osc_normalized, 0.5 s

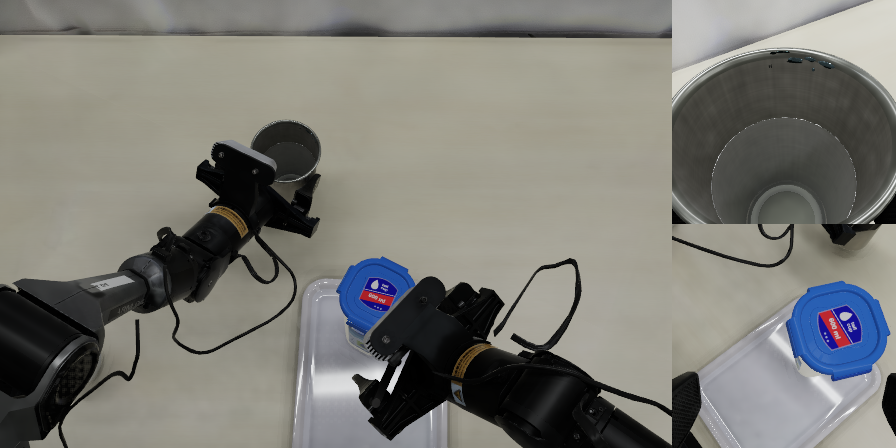R 187 -76 253, 38 44 -82, 76 -65 0, 98. L 442 62 111, 78 -40 -47, -46 -89 0, 76. Camera 16 -19 994, 37 1 -93, 3 -100 0

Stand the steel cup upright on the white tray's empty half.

[0.000, 0.000, 0.000, 0.000, 0.000, 0.000, -1.00, -0.361, 0.038, 0.083, 0.001, 0.008, -0.132, -0.10]
